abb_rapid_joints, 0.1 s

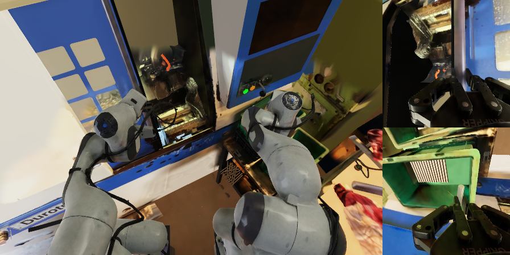R joints -14 -22 -9 -146 4 149 -49, 480 -398 320, 43 -8 -90, -33 91 -24, 11. L joints -6 -45 1 -152 -4 157 -4, 485 171 483, 75 -11 -66, 3 99 -13, 24. Camera -101 -21 1164, 55 -1 -83, -7 -100 -3
T_ROB_R: MoveAbsJ [-13.5,-21.9,-9.2,-145.7,4.1,148.9,-49.5], vmax, fine, tool0;
T_ROB_R: g_MoveTo 11.5;
T_ROB_L: MoveAbsJ [-5.6,-44.5,1.3,-152.3,-3.9,156.7,-4.2], vmax, fine, tool0;
T_ROB_L: g_MoveTo 23.8;

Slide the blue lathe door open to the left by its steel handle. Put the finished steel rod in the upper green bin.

T_ROB_R: MoveAbsJ [-13.5,-12.4,-12.3,-136.0,4.0,144.3,-54.7], vmax, fine, tool0;
T_ROB_R: g_MoveTo 0.0;
T_ROB_L: MoveAbsJ [-3.2,-50.0,7.1,-154.7,-2.6,153.0,1.0], vmax, fine, tool0;
T_ROB_L: g_MoveTo 0.3;
